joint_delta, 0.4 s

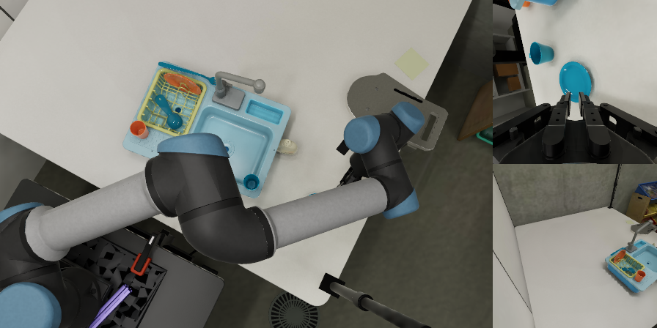R joints -226 -21 41 -75 -111 -115, 534 -477 77, -63 14 -76, 74 -19 -65, 14. Camera 308 -313 1191, 16 8 -98, 45 -90 0

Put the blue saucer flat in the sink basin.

R507527447536484480501
